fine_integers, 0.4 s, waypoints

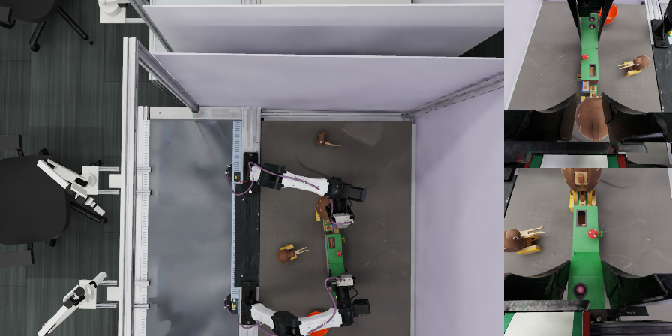R 392 -119 130, -7 85 -52, 100 9 2, 64. L 377 103 210, 7 -89 -45, -100 -9 1, 48. Camera 56 289 2009, -3 2 -100, 100 1 -3
39235,-11941,13018,-15093,-16666,-8678,6400,37688,10278,20979,16232,-14769,9927,4753

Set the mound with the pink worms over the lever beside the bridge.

39250,-11941,12804,-15177,-16597,-8642,2260,37701,10283,20994,16246,-14750,9923,4818
